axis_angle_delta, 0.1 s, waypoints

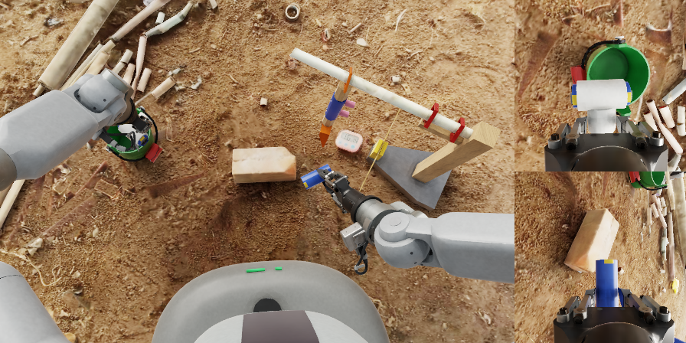R 405 -134 236, 59 36 -72, 60 40 69, 33. L 576 315 180, 23 -4 -97, 65 75 13, 40. Camera 148 25 1255, 26 0 -97, -2 -100 0

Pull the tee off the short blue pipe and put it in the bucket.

right position: 0.0 0.0 0.0; rotation: -0.30 -0.66 0.69 0.1; gripper: 0.0
left position: 1.3 2.4 0.4; rotation: 0.62 0.24 -0.74 4.3; gripper: 0.0
